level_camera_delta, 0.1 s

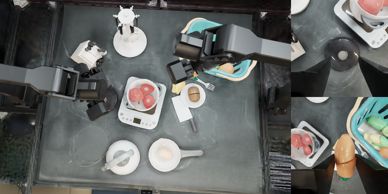R 143 713 243, -15 98 13, 91 8 41, 32. L -167 801 181, 27 95 14, 45 0 -89, 48. Camera 908, 0 98 21, 100 0 0

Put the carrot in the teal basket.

R520516565500539512494 L500500500500500500499
